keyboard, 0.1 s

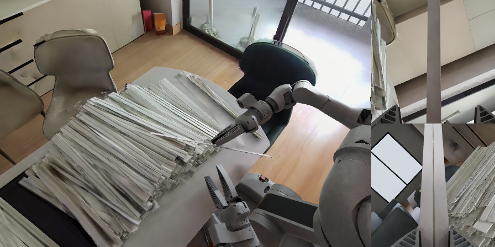R 117 775 452, -83 14 -54, -30 71 64, 27. L 95 759 315, -36 -6 93, 38 -92 9, 72. Camera 1005, 0 82 57, 100 0 0

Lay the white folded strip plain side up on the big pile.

R> a4 r2 w4 k3 e2 j1 x27 L> d4 f3 w8 i1 l1 x7
